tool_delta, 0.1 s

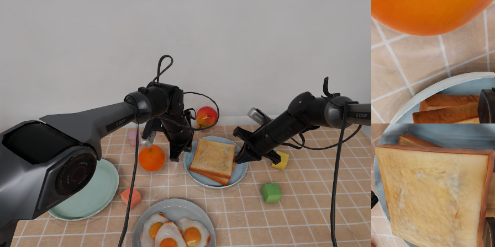R 152 499 400, -50 86 10, 83 51 -24, 0. L 6 496 434, 22 95 22, 24 -27 93, 0. Camera 544, 0 68 73, 100 -1 0

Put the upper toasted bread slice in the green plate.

R499504507499501499500 L500498508500500500500
